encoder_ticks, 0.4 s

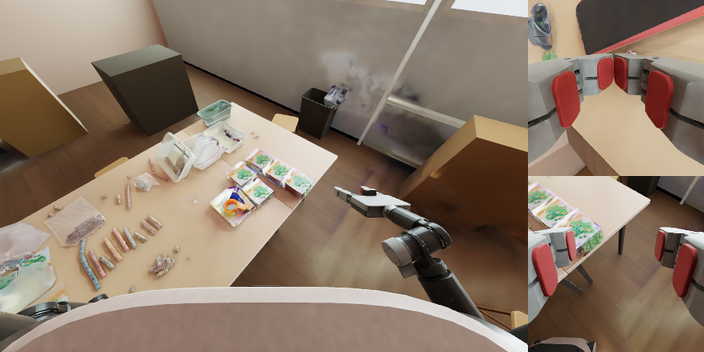R joints -106 91 -116 121 -26 -62 -157, 535 -399 325, 74 1 -67, 0 -100 -1, 105. L joints -83 -79 139 -11 -10 43 -88, -104 733 14, -52 47 -71, 53 -48 -70, 12. Torso joints 329. Base. Camera 80 -1 1021, 61 0 -79, 0 -100 0
837,3080,725,3426,1749,1343,266,105,1098,1151,3626,1928,1933,2533,1047,12,329,0,0,2048

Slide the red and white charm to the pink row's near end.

839,3079,722,3433,1749,1333,265,105,1104,1165,3665,1923,1894,2521,1048,12,328,0,0,2048
